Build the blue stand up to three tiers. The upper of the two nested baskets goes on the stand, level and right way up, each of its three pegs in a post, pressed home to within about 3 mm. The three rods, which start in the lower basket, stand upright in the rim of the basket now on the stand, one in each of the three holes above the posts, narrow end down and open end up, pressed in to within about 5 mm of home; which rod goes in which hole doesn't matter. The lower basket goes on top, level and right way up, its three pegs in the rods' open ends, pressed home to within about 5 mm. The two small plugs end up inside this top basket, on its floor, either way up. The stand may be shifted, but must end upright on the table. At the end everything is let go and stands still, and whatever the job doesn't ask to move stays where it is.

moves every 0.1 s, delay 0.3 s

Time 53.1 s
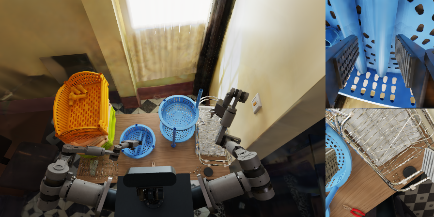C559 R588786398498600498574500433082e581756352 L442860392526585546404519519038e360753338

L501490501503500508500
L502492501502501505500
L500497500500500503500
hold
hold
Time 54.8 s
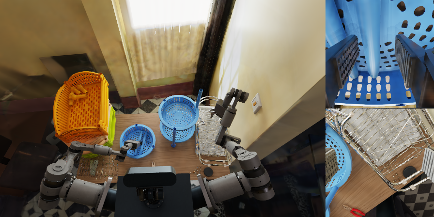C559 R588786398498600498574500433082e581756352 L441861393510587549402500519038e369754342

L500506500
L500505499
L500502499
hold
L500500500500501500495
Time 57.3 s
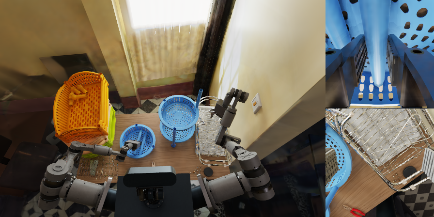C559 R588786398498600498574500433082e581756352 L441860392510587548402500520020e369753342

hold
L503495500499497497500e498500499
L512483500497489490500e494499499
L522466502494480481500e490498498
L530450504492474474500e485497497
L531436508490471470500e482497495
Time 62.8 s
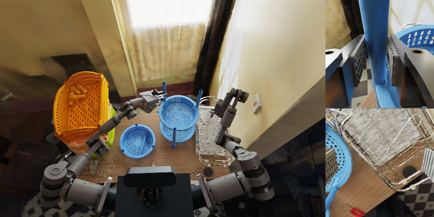C559 R588786398498600498574500433082e581756352 L499764443566549557566500424020e394751349

L498503500
L499503500
L501497501
L503492502
L502495501
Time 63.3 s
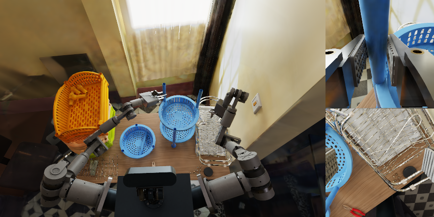C559 R588786398498600498574500433082e581756352 L498765442566549557565500424020e391750350

Le496496504
Le496496503
hold
hold
hold
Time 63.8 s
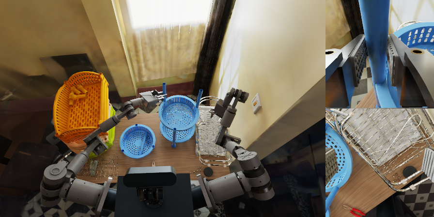C559 R588786398498600498574500433082e581756352 L499765443565550557566500425020e391748352

L499500500500500500520
L499500500500500500520
L500500500500499500516
hold
hold
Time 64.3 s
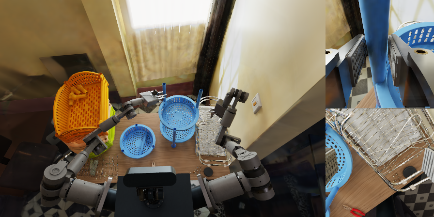C559 R588786398498600498574500433082e581756352 L498765443565550557566500425029e391748352

hold
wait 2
L498502499502501502500e499500500
L493508497505504509500e497500500
L486514494509508516500e496500500
L481517492512511521500e493500500
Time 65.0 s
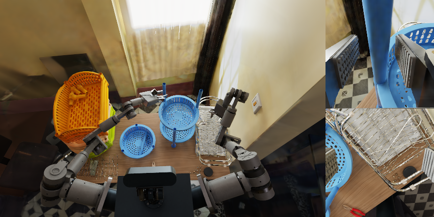C559 R588786398498600498574500433082e581756352 L498765443565550557566501425039e391748352

L477520490513513525500e492500500
L474521490513515527500e492500500
L473520490512515526500e492501499
L475516492511513522500e492501499
L481511493508510517500e494501499
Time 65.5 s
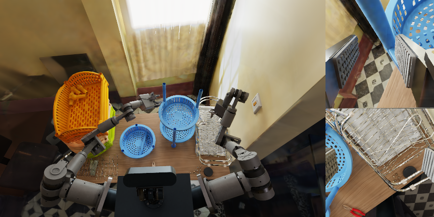C559 R588786398498600498574500433082e581756352 L489774438555562556542538417039e388748352

L488507496504506510500e497500500
L497502499501502503500e499500500
hold
hold
hold
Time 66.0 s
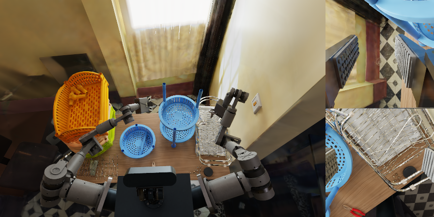C559 R588786398498600498574500433082e581756352 L479780434544570556510558419039e385748351

hold
L500503498501502502500e499500499
L499515494504506508500e498501499
L497529488507512515500e496502498
L495542481509517521500e495502497
L492553476510522525500e494503496
L488562471510526529500e493503496
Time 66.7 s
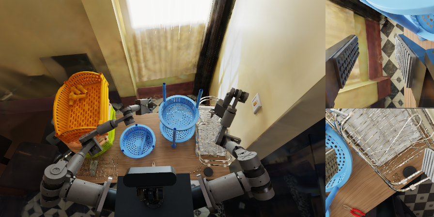C559 R588786398498600498574500433082e581756352 L479785433541572556499562421039e385748351

L483568466510529532500e493503495
L478571462510532533500e493504494
L473572458509533532500e492505494
L468570457507533531500e492505493
L465564459505531529500e493505494
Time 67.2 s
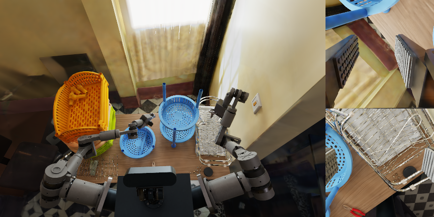C559 R588786398498600498574500433082e581756352 L474812419528579554440558446039e382750349

L467554462503528525500e494504494
L469544468502524520500e494504495
L476532475501518514500e495503496
L485519485500510509500e498502498
L494507494500503503500e500501499
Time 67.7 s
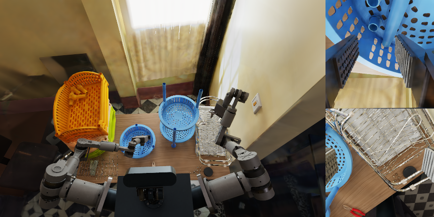C559 R588786398498600498574500433082e581756352 L457849396513586550401511507039e378752346

hold
hold
hold
hold
L499505501
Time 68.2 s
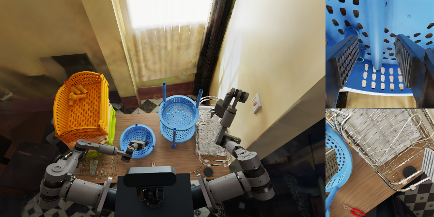C559 R588786398498600498574500433082e581756352 L452856390510587549402500520039e377753344

L497510501
L496511500500501500500
L496510500
L498506500
L500506500
L500508500
L499506500
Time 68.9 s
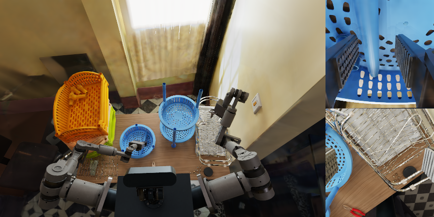C559 R588786398498600498574500433082e581756352 L450860391510587549402500521039e376754343

L500505499
L500506499
L500506500
L500503500
hold
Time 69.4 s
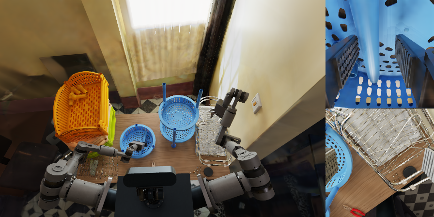C559 R588786398498600498574500433082e581756352 L450864391510587549402500521039e377755342

L500500500500500500495
L500500500500500500495
L500500500500500500495
L500500500500500500492
L500500500500500500492
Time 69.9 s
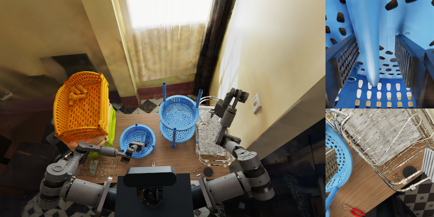C559 R588786398498600498574500433082e581756352 L450865391510587549402500521036e378756342

L500500499500500500492
L500500500500500500492
L500500500500500500492
L500500500500500500492
L500500500500500500492
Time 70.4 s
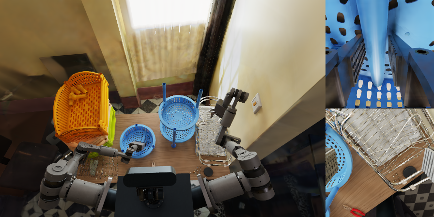C559 R588786398498600498574500433082e581756352 L450865391510587549402500521024e378756342

L500500500500500500495
L500500500500500500495
L500496500500500500506
L500493500
L500492500
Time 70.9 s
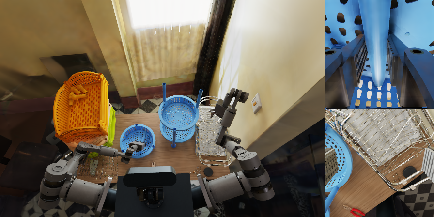C559 R588786398498600498574500433082e581756352 L450865391510587549402500521020e378756342

L500491500
L500491500
L500492501
L500496501
hold
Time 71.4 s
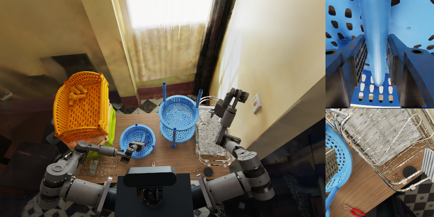C559 R588786398498600498574500433082e581756352 L450861390511587548402501521020e377755343

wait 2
L501494502499494498500e501499501
L502482505494480491500e500498502
L505470507489466484500e497497503
L508463504486461482500e498497503
L509465500486466484500e498497503
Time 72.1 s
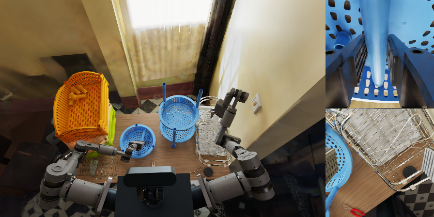C559 R588786398498600498574500433082e581756352 L450858391509588547401504512020e376754344

L507476499491479489500e499498502
L504490501497492496500e499499500
L501498500
hold
hold
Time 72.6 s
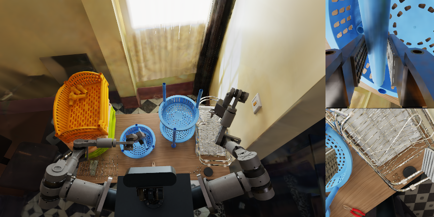C559 R588786398498600498574500433082e581756352 L453843392510593534414525456020e375752345

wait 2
L505496499499498497500e499500500
L519485496495492491500e500499502
L536469492489484483500e502497504
L551451489485479476500e503496505
L561433487481477472500e503495506
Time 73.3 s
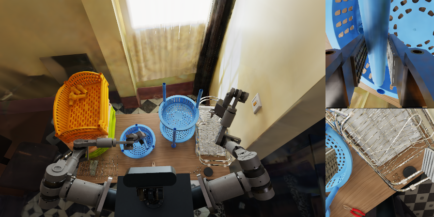C559 R588786398498600498574500433082e581756352 L454841391512594532417527451020e375752345

L564416485477477469500e504494507
L562403484476478468500e503495507
L554397482475482470500e504495506
L542397483476487473500e504496506
L529408484479490477500e503497504
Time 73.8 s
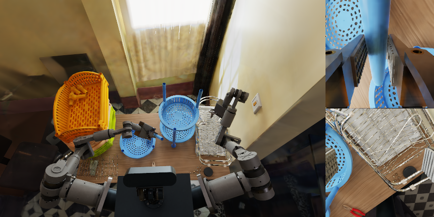C559 R588786398498600498574500433082e581756352 L484807384549586512463534414020e376750348

L518428488484494483500e502498503
L509456493491497490500e502499502
L503483498497499496500e500500500
L500498499
hold
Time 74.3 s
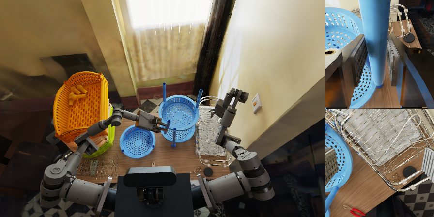C559 R588786398498600498574500433082e581756352 L502761376580560498492507401020e378748351

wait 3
L514497511498497497500e508500501
L538492529495491492500e524499503
L540493531494491492500e526499503
L519497512497497497500e514499502
L505499500
